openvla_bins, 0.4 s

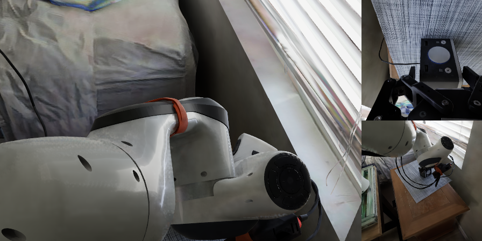R 47 147 879, -25 22 94, -90 32 -31, 87. Camera 788, 0 -73 -69

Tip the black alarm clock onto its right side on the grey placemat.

136 92 73 127 128 129 255
